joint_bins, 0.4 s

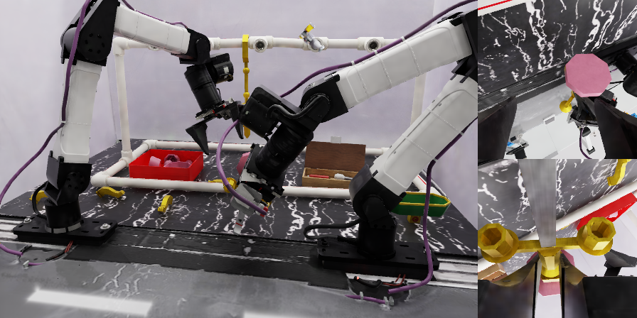R joints 89 55 28 -30 19 -95, 96 -68 107, 35 50 -79, -7 86 51, 21. L joints -38 106 90 -64 27 -39, 219 14 156, -16 -46 -88, 1 -89 46, 92. Camera -589 -155 383, 94 15 -31, 16 -99 0

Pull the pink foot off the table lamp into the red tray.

131 117 128 112 128 101 16 114 162 162 111 151 126 254
